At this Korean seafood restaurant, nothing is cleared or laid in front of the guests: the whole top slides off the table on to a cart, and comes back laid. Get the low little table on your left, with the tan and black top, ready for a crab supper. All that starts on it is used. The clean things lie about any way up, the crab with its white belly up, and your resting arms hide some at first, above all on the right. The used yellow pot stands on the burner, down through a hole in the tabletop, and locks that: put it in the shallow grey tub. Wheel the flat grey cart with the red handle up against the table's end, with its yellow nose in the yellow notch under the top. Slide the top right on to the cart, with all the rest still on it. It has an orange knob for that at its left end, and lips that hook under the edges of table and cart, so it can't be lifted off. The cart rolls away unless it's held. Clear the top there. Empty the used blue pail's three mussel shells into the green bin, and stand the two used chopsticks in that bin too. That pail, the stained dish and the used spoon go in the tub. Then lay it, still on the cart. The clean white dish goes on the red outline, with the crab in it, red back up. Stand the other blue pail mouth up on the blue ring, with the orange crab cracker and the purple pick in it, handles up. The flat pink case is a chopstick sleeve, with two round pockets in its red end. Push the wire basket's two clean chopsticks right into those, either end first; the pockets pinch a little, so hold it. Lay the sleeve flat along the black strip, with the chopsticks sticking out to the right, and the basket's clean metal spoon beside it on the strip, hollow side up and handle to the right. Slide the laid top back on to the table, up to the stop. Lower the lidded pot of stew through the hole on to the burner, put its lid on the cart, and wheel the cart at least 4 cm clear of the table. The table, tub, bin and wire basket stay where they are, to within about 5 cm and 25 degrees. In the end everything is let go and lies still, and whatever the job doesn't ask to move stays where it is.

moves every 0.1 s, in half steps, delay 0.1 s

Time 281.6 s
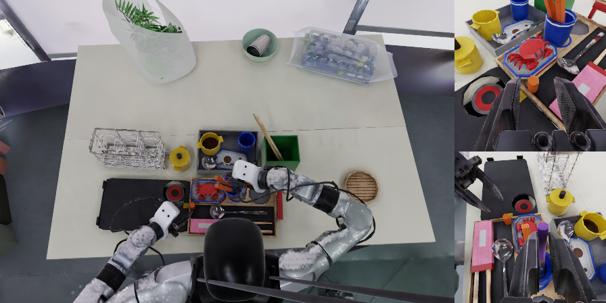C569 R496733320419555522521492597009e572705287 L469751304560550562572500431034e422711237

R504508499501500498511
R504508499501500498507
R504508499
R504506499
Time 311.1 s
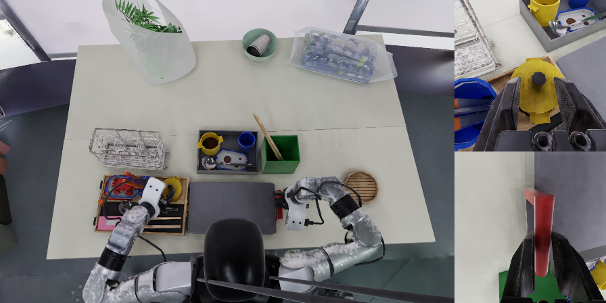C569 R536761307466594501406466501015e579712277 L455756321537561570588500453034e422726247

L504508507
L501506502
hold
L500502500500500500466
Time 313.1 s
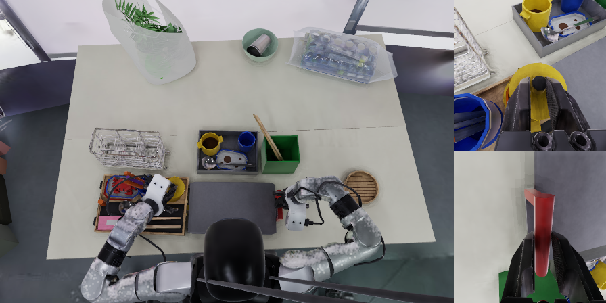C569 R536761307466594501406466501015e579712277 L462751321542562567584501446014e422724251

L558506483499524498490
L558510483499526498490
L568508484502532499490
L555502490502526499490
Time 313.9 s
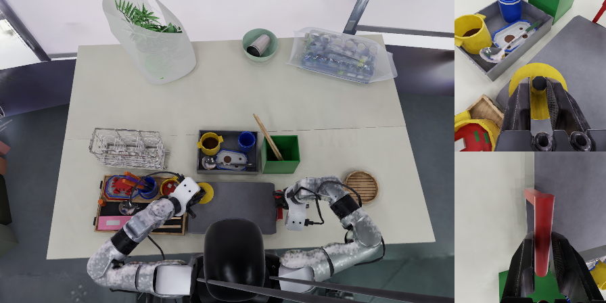C569 R536761307466594501406466501015e579712277 L483754316562562549562499422015e423726262

L525530493500514500490
L522528498502512499490
L515516500504508501490
L511512501504504501490
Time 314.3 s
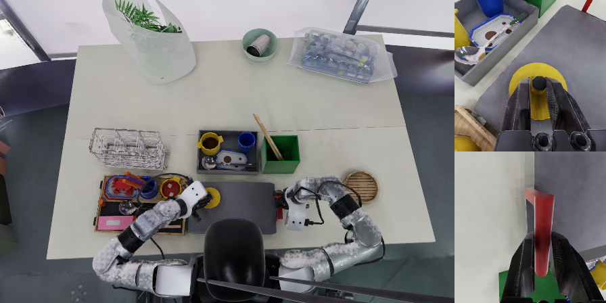C569 R536761307466594501406466501015e579712277 L486759314565563543557498418015e425730263

L507510502
L506510505
L503512503
L505510503
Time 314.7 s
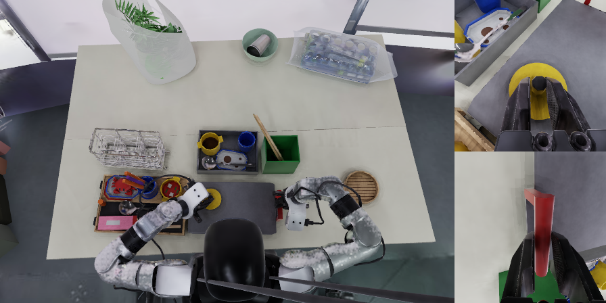C569 R536761307466594501406466501015e579712277 L486762314564563544557499418015e425731263

L505510503
L505506503
L504504501
hold
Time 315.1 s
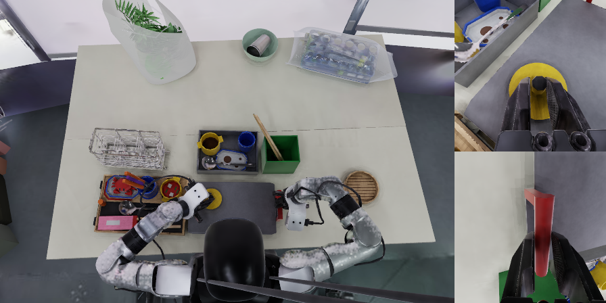C569 R536761307466594501406466501015e579712277 L487764315565561545557500418015e426732263

L501502498500500500517
L501502498498502501517
L501500498500502500512
L502496501
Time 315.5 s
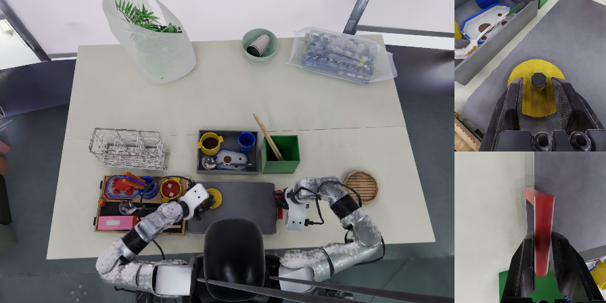C569 R536761307466594501406466501015e579712277 L487765314565562544556499417030e426732262

L502494501
L504496501
L502496501
hold
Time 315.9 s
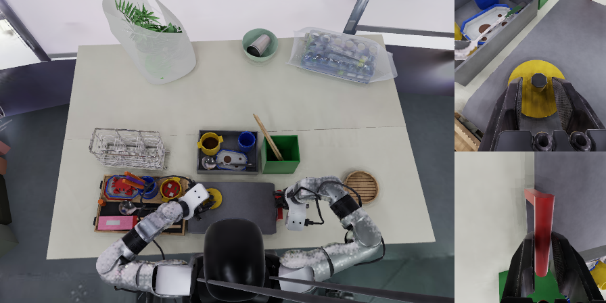C569 R536761307466594501406466501015e579712277 L487764314565562544556500417030e425731262

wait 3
L494478495
L486456489
R506502500 L482434482
R513502500 L480426481
R515500500 L483434484
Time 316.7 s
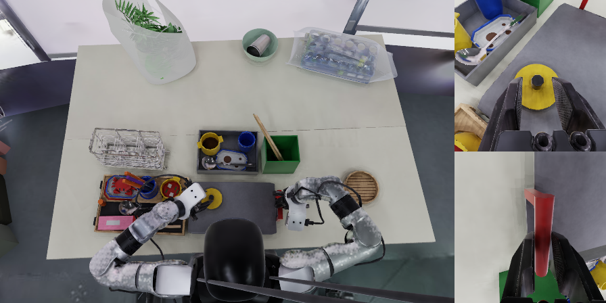C569 R537761307466594500406466501015e579712277 L484754312565562544556502417030e423726261

R525500499 L493460490
R535502500 L499484496
R546502499
R546500499 L496502499
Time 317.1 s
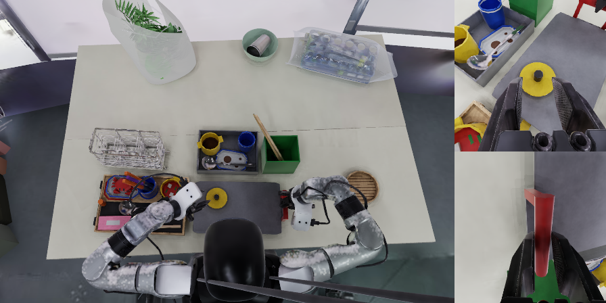C569 R542761307466594501406466502015e580711275 L483749311566561544555501417030e421721260

R544500500 L496502499
R527500498 L496502501
R523500499
R520500498
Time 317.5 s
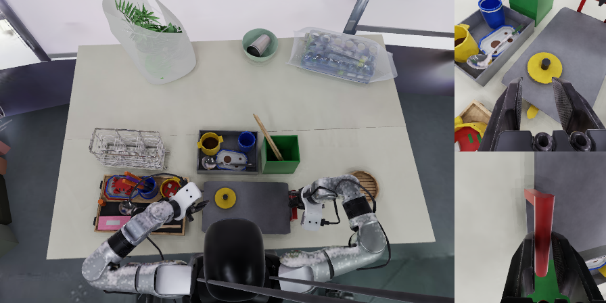C569 R547761307466594501406466502015e580710274 L483749311565561544556501417030e421721260

R523502499
R520502498
R516502499
R515500500
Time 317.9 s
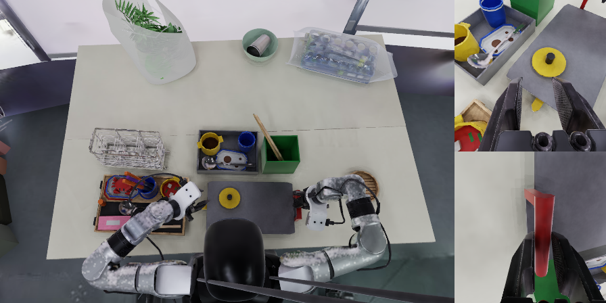C569 R551761307465594501406465501015e580710274 L482749311565561545556500417030e421721260

R516500499
R514500498 Le498488501
R510500497 Le498488501
R504500499
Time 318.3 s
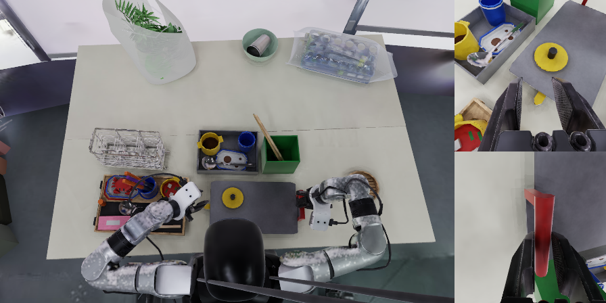C569 R553761307466594501406466502015e580711273 L482750311565562544556500417030e421720260

hold
hold
hold
hold
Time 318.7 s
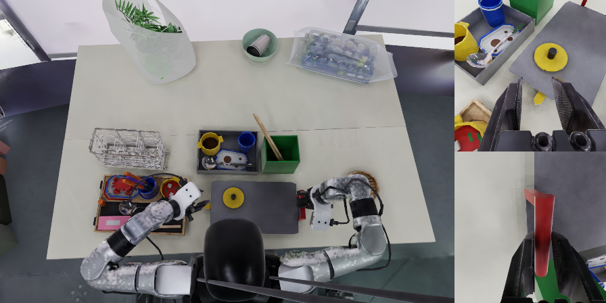C569 R553761307466594501406466502015e580711273 L483749311565561544556500417030e421720260

hold
hold
hold
R499500498500498500526
R499500498500498500526
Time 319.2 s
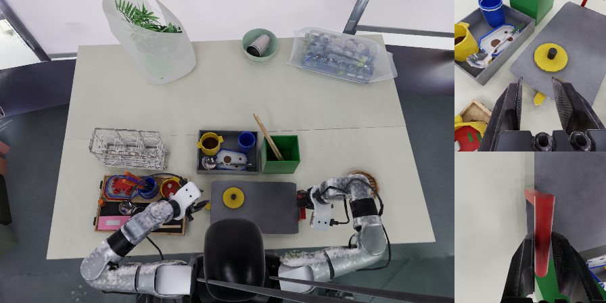C569 R553761307467594501406467502021e580711273 L483749311565561544556500417030e421720260

R498498499500498500520
R496498501
hold
hold
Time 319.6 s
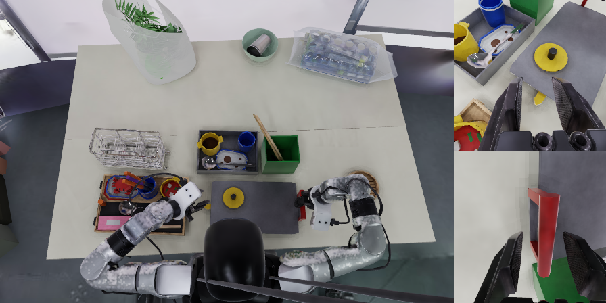C569 R554762308467594501406467501040e580710274 L483750311565562544556500417030e421720260

hold
R502480499
R506462498
R511444495
R512436492
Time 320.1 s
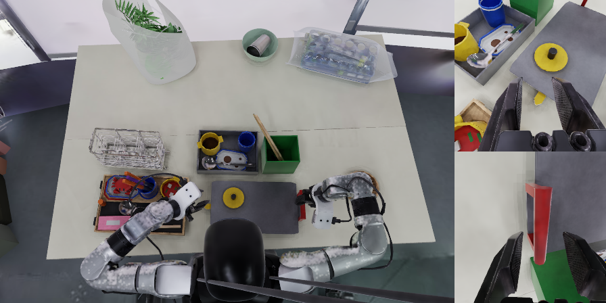C569 R554755309467595502405467500040e580707274 L483750311565562544556500417030e421720260

R508460491
R503488489492502502500
R503504491494502502500
R503502497
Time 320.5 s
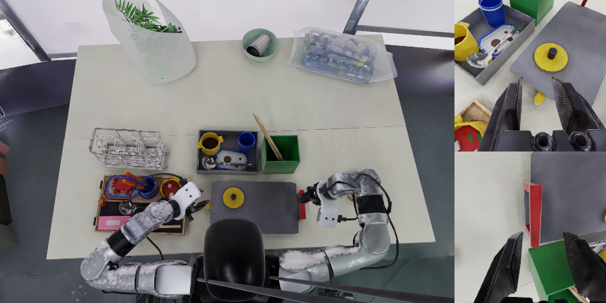C569 R555750308467594501406467501040e580703274 L483750311565562544556500417030e421720260

hold
hold
hold
hold
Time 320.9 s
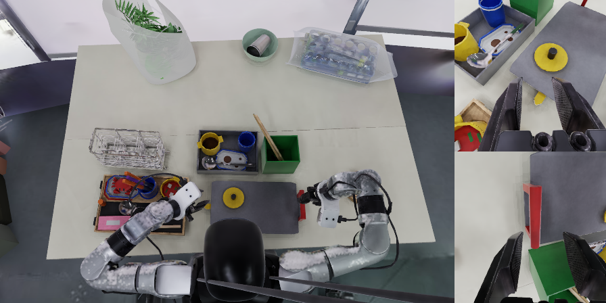C569 R555750307466594501406466501040e580703273 L483750311565562544556500417030e421720260

hold
hold
hold
hold
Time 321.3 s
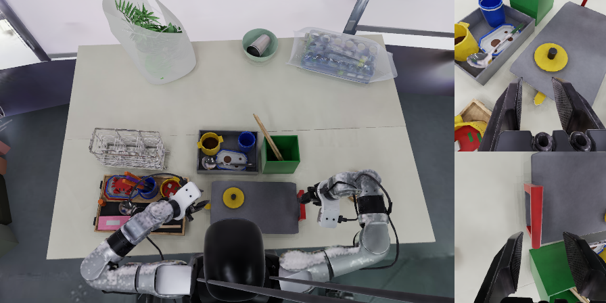C569 R555750307466594501406466501040e580703273 L483750311565562544556500417030e421720260

hold
hold
hold
hold
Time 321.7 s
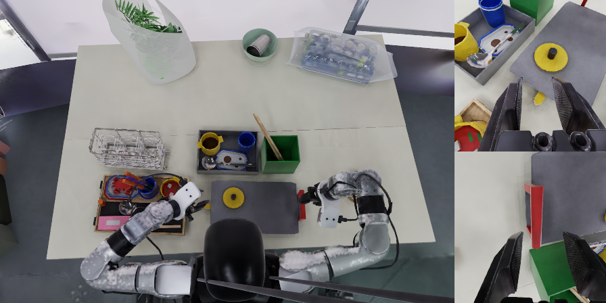C569 R555750307466594501406466502040e580703273 L483750311565562544556500417030e421720260

hold
hold
hold
hold
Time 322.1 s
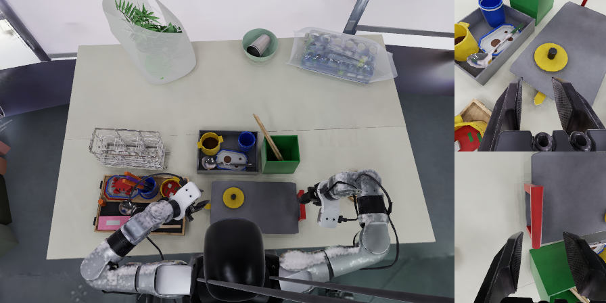C569 R555750307466594501406466502040e580703273 L483750311565562544556500417030e421720260

hold
hold
hold
hold
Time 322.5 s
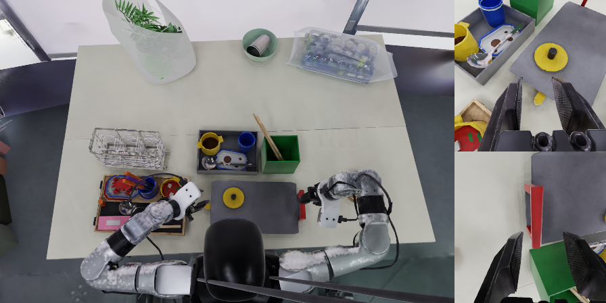C569 R555750307466594501406466502040e580703273 L483750311565562544556500417030e421720260

done
